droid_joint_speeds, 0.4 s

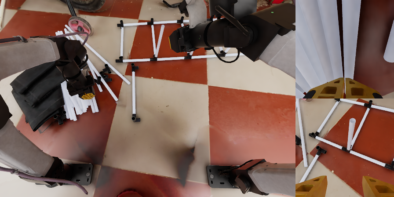R joints 25 94 84 -32 -6 1, 417 -96 239, 62 41 -66, 48 -87 -9, 39. L joints -5 114 78 -67 7 -28, 303 264 33, -23 -9 -97, 40 -92 -2, 0. Camera 71 -4 558, 39 2 -92, 1 -100 -2

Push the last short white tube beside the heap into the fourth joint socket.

[0.00, 0.00, 0.00, 0.00, 0.00, 0.00, 0.57, 0.00, 0.00, -0.01, 0.00, 0.00, 0.00, 1.00]
